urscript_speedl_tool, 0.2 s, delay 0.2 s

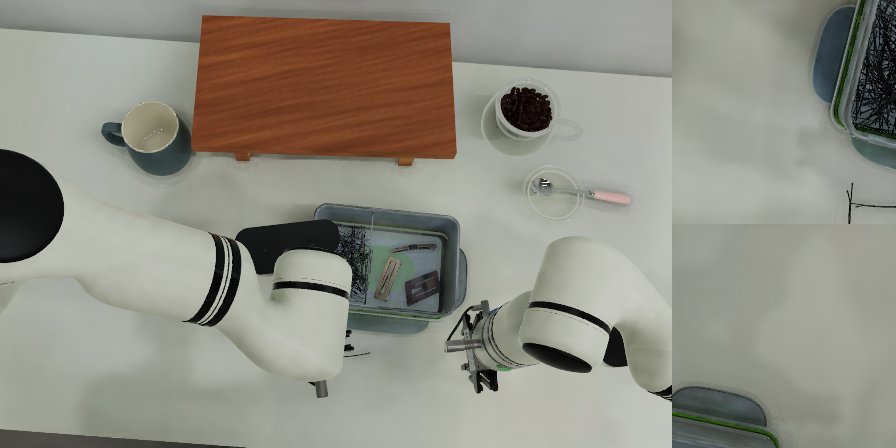R 177 754 68, 0 100 0, 11 0 -99, 18. L -11 762 75, 0 100 0, 99 0 14, 1. Camera 851, 2 95 30, 100 -2 0

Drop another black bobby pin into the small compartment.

speedl(in_tool([0.000, 0.000, 0.000, 0.00, 0.00, 0.00]), a=5) # right
rq_move(182) # right
speedl(in_tool([0.200, 0.099, -0.006, -0.10, 0.11, -0.04]), a=5) # left
rq_move(255) # left
